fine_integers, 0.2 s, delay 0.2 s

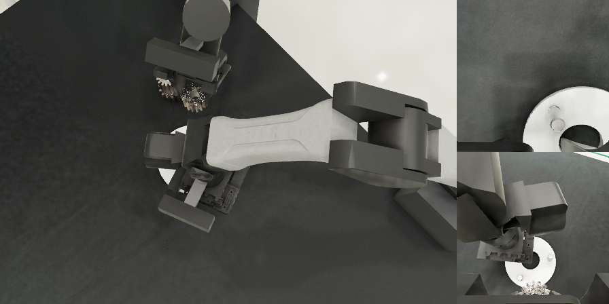R 242 -113 168, 63 35 -69, 48 -88 0, 40. L 283 -16 15, 14 12 -98, 40 -92 -5, 69. Camera 362 95 846, -13 -14 -98, -73 68 0
24212,-11329,16783,-26384,-6700,-11228,4047,28330,-1637,1513,-29820,-6119,-2405,6896

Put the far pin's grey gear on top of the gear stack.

22414,-18285,16844,-26909,-6833,-10488,2679,28791,-2570,2729,-30235,-6407,-2558,6794
